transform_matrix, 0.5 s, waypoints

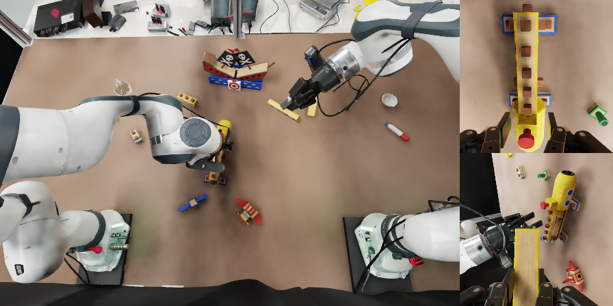R 384 -154 292, -45 77 -45, 2 -50 -86, 31. L 307 91 139, 26 -3 -96, 15 99 1, 49. Camera 10 0 946, 31 4 -95, 1 -100 -4
right matrix: 0.893 0.015 -0.450 0.384 0.395 -0.502 0.769 -0.154 -0.214 -0.865 -0.455 0.292; gripper: 0.031
left matrix: -0.954 0.148 0.261 0.307 0.146 0.989 -0.030 0.091 -0.262 0.010 -0.965 0.139; gripper: 0.049

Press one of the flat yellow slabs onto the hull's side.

right matrix: 0.893 0.010 -0.449 0.383 0.392 -0.507 0.768 -0.153 -0.220 -0.862 -0.457 0.290; gripper: 0.000
left matrix: -0.954 0.156 0.258 0.304 0.152 0.988 -0.037 0.087 -0.260 0.004 -0.966 0.137
